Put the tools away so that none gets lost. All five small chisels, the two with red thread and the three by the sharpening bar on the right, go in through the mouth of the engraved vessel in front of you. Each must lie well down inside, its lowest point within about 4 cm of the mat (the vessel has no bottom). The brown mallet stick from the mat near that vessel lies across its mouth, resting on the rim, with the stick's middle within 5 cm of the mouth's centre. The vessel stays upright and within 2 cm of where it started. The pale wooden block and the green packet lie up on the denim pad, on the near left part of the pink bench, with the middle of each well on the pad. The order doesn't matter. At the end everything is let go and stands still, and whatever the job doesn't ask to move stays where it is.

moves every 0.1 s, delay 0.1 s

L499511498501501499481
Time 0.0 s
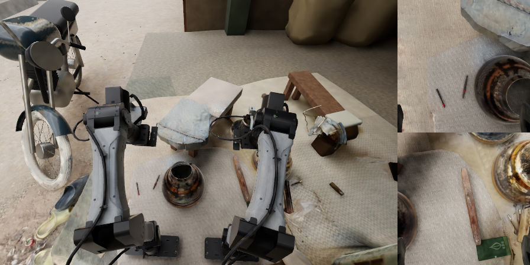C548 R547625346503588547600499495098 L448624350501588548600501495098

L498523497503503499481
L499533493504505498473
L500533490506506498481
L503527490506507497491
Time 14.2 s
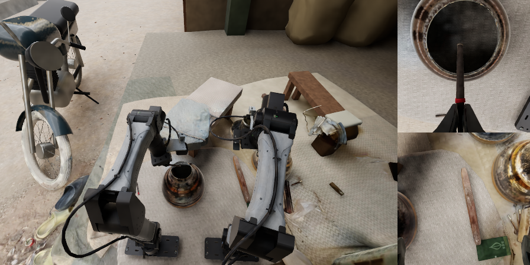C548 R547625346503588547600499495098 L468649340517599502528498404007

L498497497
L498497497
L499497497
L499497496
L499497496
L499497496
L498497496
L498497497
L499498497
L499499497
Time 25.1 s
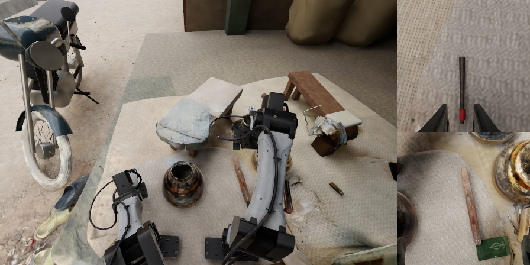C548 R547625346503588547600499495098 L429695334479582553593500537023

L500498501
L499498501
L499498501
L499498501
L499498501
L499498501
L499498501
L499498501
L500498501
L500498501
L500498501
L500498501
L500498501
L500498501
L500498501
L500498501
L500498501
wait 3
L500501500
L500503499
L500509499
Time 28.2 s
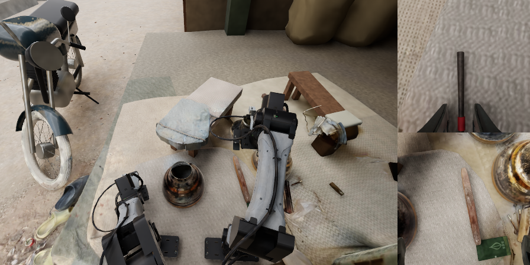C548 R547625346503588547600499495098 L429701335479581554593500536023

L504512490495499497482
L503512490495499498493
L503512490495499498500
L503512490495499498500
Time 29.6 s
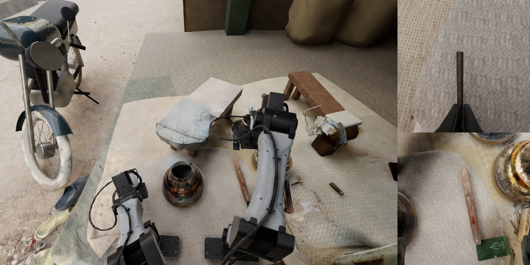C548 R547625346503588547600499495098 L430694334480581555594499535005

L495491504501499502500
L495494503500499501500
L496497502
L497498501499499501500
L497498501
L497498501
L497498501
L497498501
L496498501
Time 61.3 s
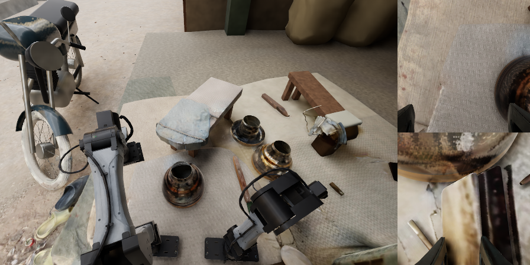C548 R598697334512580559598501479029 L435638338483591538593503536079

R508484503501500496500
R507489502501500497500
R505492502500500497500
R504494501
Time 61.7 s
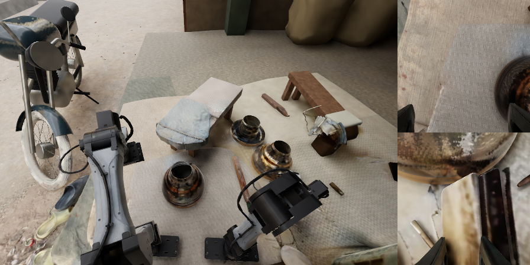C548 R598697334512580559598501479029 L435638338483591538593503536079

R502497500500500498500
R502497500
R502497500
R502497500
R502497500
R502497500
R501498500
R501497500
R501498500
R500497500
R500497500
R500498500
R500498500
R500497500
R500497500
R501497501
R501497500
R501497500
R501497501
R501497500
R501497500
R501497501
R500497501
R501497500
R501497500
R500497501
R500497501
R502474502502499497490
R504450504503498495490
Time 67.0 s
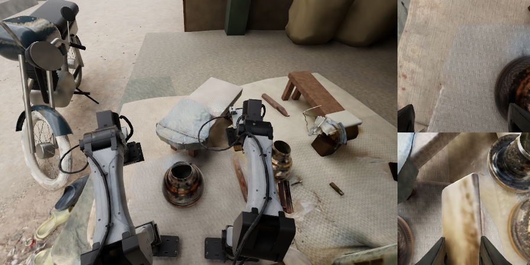C548 R536635366494578563598493517029 L435638338483591538593503536079

R466483521501498499490
R477487515
R478489515500501499490
R473489517500501499490
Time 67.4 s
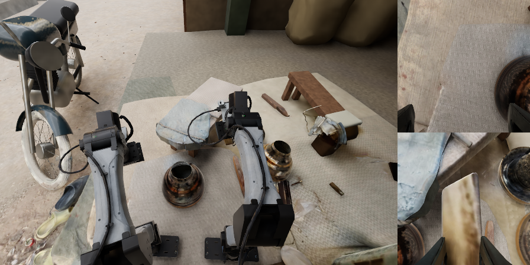C548 R527632371492578562597492522029 L435638338483591538593503536079

R464487522500499499490
R476491515
R477493515500501499490
R473493517501500498490
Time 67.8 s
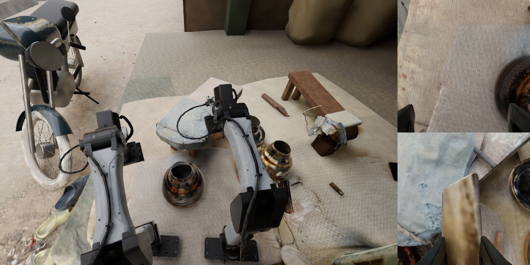C548 R516630376491578561596491526029 L435638338483591538593503536079

R463493521501498498490
R475496515
R476498515500500499490
R472497517501500498490
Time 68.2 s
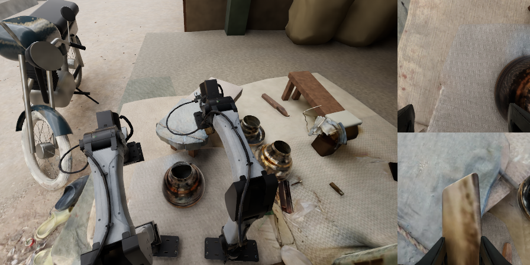C548 R507629381489578561594489531029 L435638338483591538593503536079

R462498521501498498490
R473501515
R475503515500500498490
R472501517501500498490
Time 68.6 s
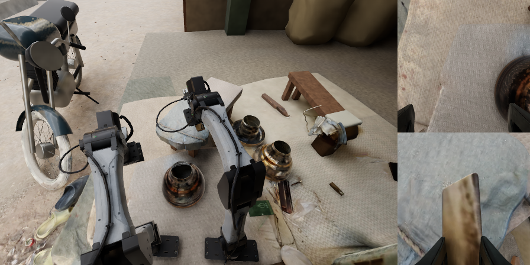C548 R496630387488579560593487535029 L435638338483591538593503536079

R462502520501498498490
R473504514
R474508514500499498490
R472507516502498497490
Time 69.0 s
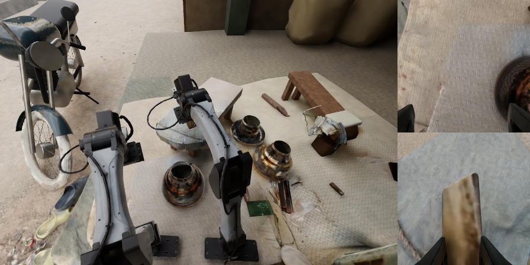C548 R487631392487579560591485539029 L435638338483591538593503536079

R465509518503497497490
R473509513501498497490
R481513511501498497490
R488513510502498497490
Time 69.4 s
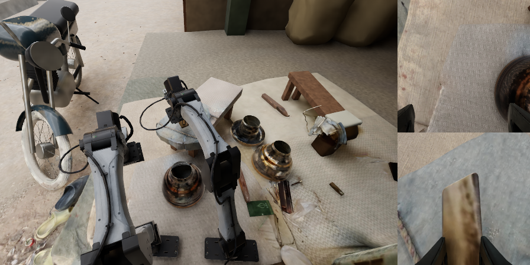C548 R477636396486579560589483543029 L435638338483591538593503536079

R489515509502498497490
R489523505499498496490
R490524503498498496490
R491522503498498496490
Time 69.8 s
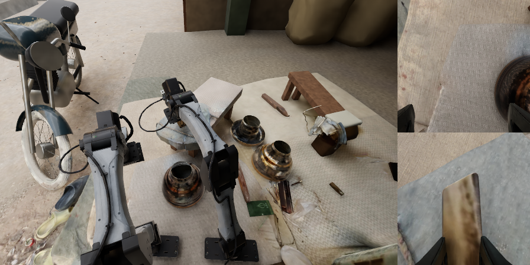C548 R475638399485577562588481544029 L435638338483591538593503536079

R496518502499499497490
R500514502
R504511501500501499490
R506504501
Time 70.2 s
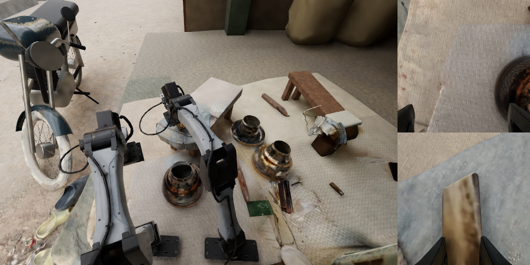C548 R474643399486578561587480546029 L435638338483591538593503536079

R504499499
R501500497500501501490
R501500497500501500517
R501500497500501500517
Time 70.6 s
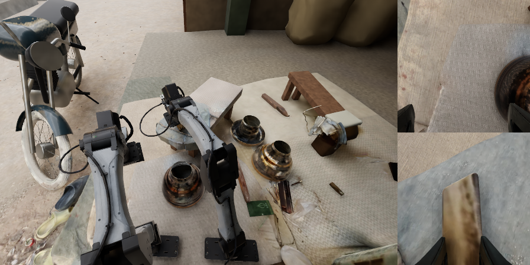C548 R474643399485577562587480545031 L435638338483591538593503536079

R501499498500501500510
R501496498
R501495499
R500495499
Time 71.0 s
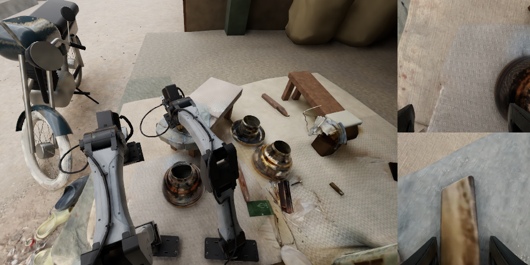C548 R474644399485578561587480546044 L435638338483591538593503536079

R500495499
R500495499
R501495499
R501495499
R500495499
R500495499
R500495499
R500495499
R501495499
R501495499
R501495499
R501495499
R501495499
R502495499
R502495499
R502495499
R501495499
R501495499
R501495499
R502495500
R502495500
R502495500
R501495499
R501495499
R501495499
R497489497
R493482496500501500500
R504465493501501503500
R511456492503500505500
R523476485499499504493
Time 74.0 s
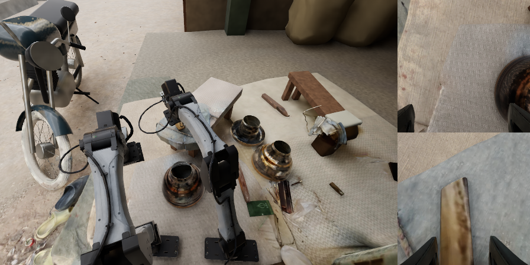C548 R476637396486578560587481545044 L435638338483591538593503536079

R531484480497498504493
R538492476496498503500
R525499482496497501500
R522504482495496501491
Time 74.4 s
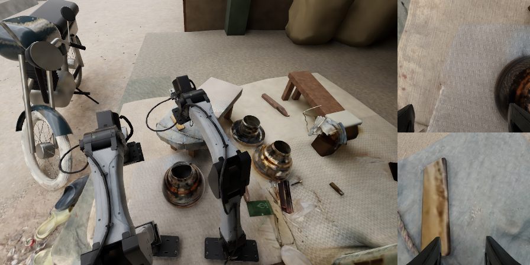C548 R486632391485579560589484543038 L435638338483591538593503536079

R525506480494495501491
R533504477495496502500
R535500476497497502492
R534500475497496502492
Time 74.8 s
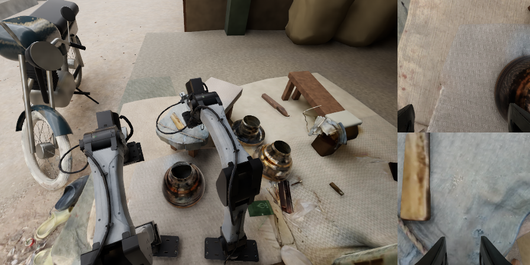C548 R497633385484582556588487545027 L435638338483591538593503536079

R532502477497495502500
R532508477496495502492
R531511476496495503492
R530511476496495503500
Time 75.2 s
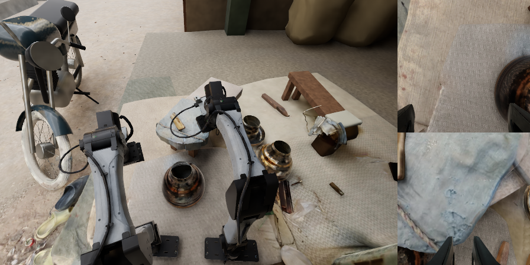C548 R511633377483583554589489545014 L435638338483591538593503536079

R530512478497495503500
R530513479498495502500
R528514480499495502500
R528515481500494502500
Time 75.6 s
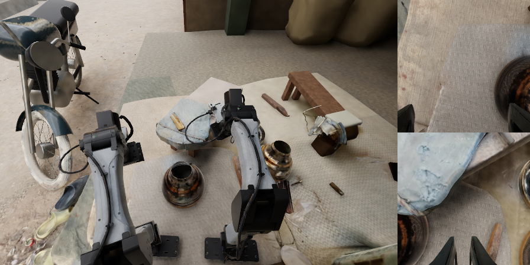C548 R524637369482584551589492544014 L435638338483591538593503536079

R528516482500494503500
R527517482500494503500
R526519483501494502500
R526520483501495502500
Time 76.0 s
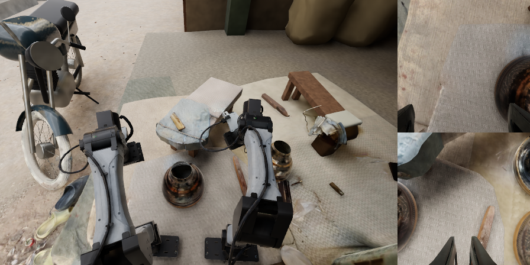C548 R534642363482584551590493544014 L435638338483591538593503536079

R526519482501495502500
R526520483501495502500
R526520483502494502500
R525520483502494502500
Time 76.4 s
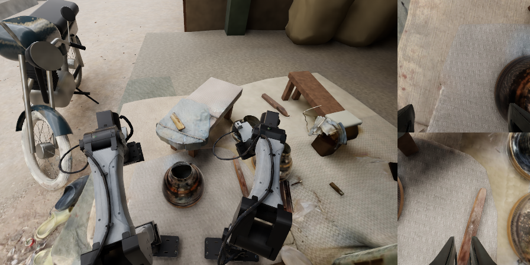C548 R547649356482585550590494543014 L435638338483591538593503536079

R524522484502494503500
R524524485502494503500
R524525486502495503500
R515520491501495503500
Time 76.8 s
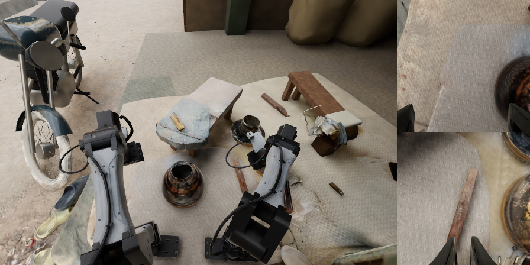C548 R556655350481585550591495542014 L435638338483591538593503536079

R516521491501495503500
R520523488502495503500
R525526485502496503500
R525528484502496503500
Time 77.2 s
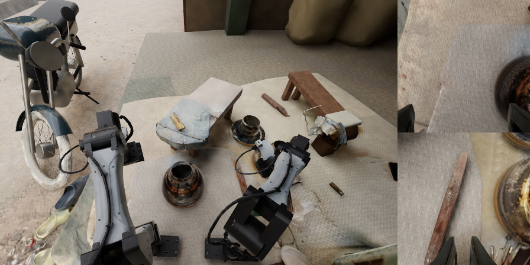C548 R565661345482584551591495542014 L435638338483591538593503536079

R525528485503496503500
R524529485503496503500
R523530485503496503500
R522531485504496503500
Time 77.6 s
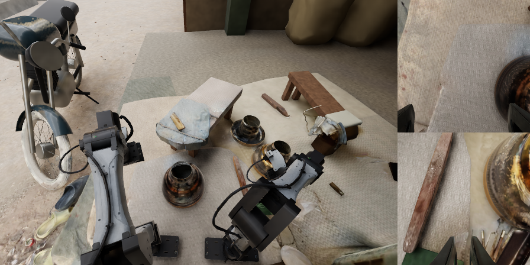C548 R576670338482584551591495541014 L435638338483591538593503536079

R522531485504496504500
R521533485504496504500
R521535486504496503500
R519535486504496503500
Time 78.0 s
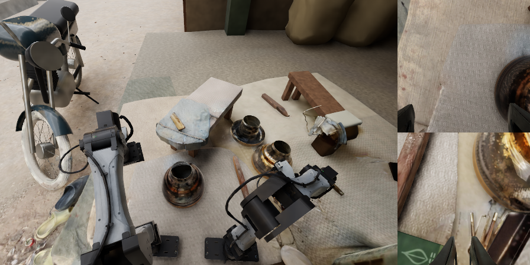C548 R586679333482583553591494540014 L435638338483591538593503536079

R515536489504497504500
R510535492504497504500
R505532495504497504500
R502527496504497504500
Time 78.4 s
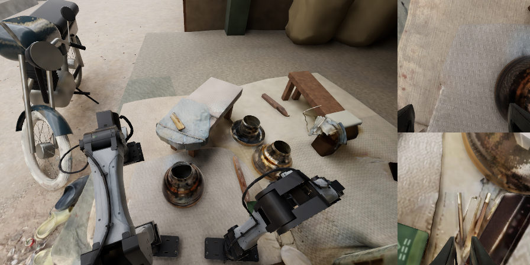C548 R592688329481583553591494541014 L435638338483591538593503536079

R499523498503498504500
R496521500503498505500
R495519501503499505500
R495518500503499505500
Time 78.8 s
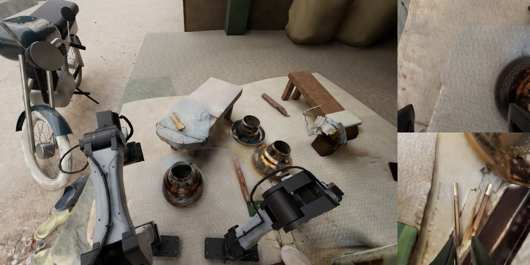C548 R593694328481582554590493542014 L435638338483591538593503536079

R494516500503500505500
R494516500502500505500
R494515501502500505500
R493513501502499505500
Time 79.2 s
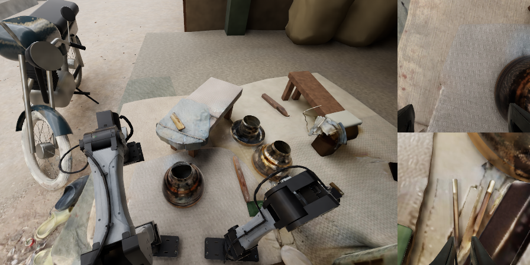C548 R594697328481582554590493543014 L435638338483591538593503536079

R491511502501499505500
R491509502501499505500
R492508502501499505500
R493508501501500504500
R493508501501500504500
R493508501501500505500
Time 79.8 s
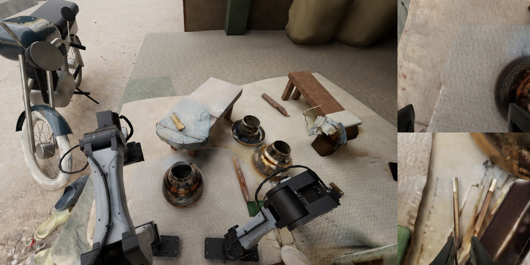C548 R593698328480582554590494543014 L435638338483591538593503536079

R494507501501500505500
R494507501501499504500
R494507501501499504500
R494507501501500504500
R494507501501500505500
R493507501501500505500
R494507501501499504500
R494507501501499504500
R494507501501499504500
R494507501501500505500
R494507501501500505500
R494505502501499504500
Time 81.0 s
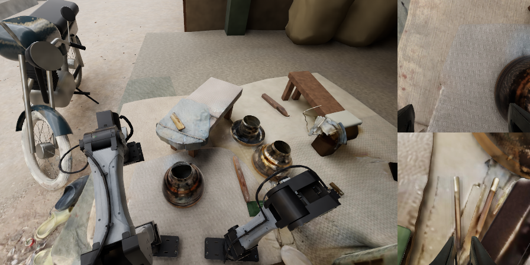C548 R593699328480582554590494543014 L435638338483591538593503536079

R495503502502499503500
R496503502502500503500
R496503502502500503500
R495503502502499503500
R495503502502499503500
R495503502502499503500
R495503502502500503500
R495503503502500503500
R496506502501498502500
R497509501501498502500
R498508501
R497510502501497502500
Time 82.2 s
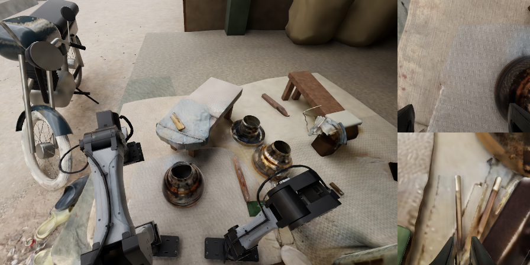C548 R593700328479582553590495543014 L435638338483591538593503536079

R496510503501497502500
R496512503502496503500
R497509502502497503500
R497506503502498502500
